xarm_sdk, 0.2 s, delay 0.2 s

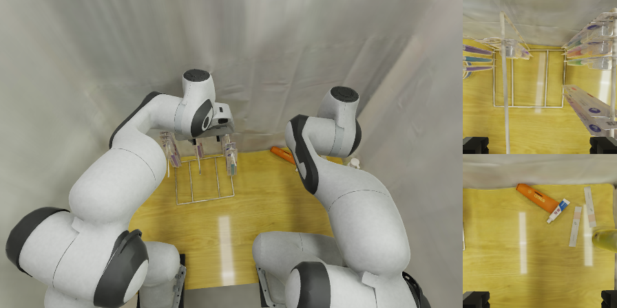R 329 -348 347, -2 -1 -100, 3 -100 0, 78. L 387 25 354, -10 0 -100, 12 -99 -1, 74. Camera -91 -42 1126, 48 -2 -88, -5 -100 -1
right.set_servo_cartesian([329.0, -347.6, 346.6, 179.7, 1.2, 1.5])
right.set_gripper_position(850)
left.set_servo_cartesian([387.4, 24.5, 353.9, -179.2, 5.5, 6.9])
left.set_gripper_position(802)

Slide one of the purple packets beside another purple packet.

right.set_servo_cartesian([328.8, -347.6, 346.6, 179.8, 1.2, 1.6])
left.set_servo_cartesian([399.9, 82.6, 354.9, -180.2, 7.5, 5.9])
left.set_gripper_position(798)
